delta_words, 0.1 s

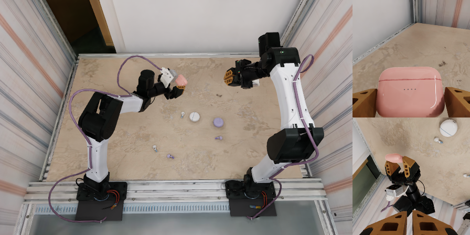R 190 645 522, -62 73 28, 5 40 -91, 3. L 12 805 636, 82 24 51, 52 4 -85, 60. Camera 939, 0 87 49, 100 0 0

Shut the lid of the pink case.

R right 3 up 6 near 5 tipaway 1 close 1 L left 83 down 53 away 4 tipnear 10 ccw 12 tipleft 12 close 41
